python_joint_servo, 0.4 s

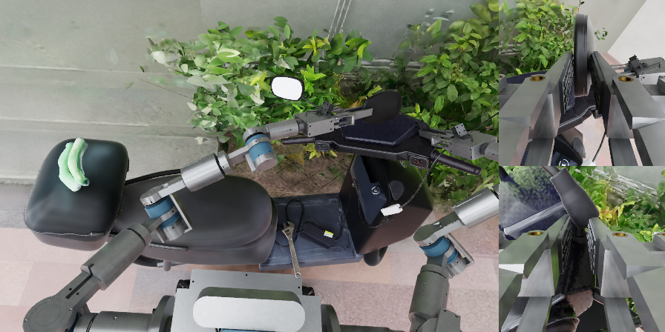R joints 161 -61 -55 -68 19 114 -59, 642 -568 1105, 69 26 -68, 42 -90 9, 14. L joints -153 -115 150 -54 -46 22 -31, 621 -321 1224, 39 -91 -13, -75 -40 52, 16. Camera 18 3 1984, 47 1 -89, 5 -100 2
right.servo_j([2.801, -1.072, -0.968, -1.189, 0.335, 1.995, -1.022])
right.gripper.move(0.014)
left.servo_j([-2.669, -2.002, 2.627, -0.950, -0.799, 0.385, -0.537])
left.gripper.move(0.016)

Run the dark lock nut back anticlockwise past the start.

right.gripper.move(0.032)
left.gripper.move(0.012)
